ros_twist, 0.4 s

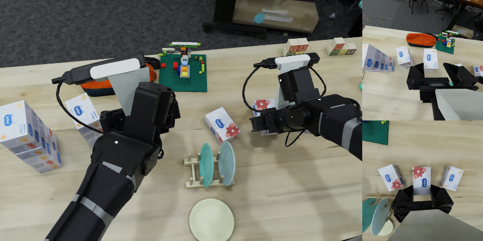R 382 -204 57, 42 2 -91, 7 -100 1, 55. L 383 148 200, 78 10 -62, 14 -99 2, 80. Camera 19 90 768, 49 -5 -87, -11 -99 0

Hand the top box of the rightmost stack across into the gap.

right_twist: {linear: {x: 0.003, y: -0.004, z: -0.064}, angular: {x: -0.01, y: 0.01, z: 0.00}}
right_gripper: {position: 0.042}
left_twist: {linear: {x: 0.020, y: 0.002, z: -0.044}, angular: {x: -0.01, y: 0.01, z: 0.00}}
left_gripper: {position: 0.081}
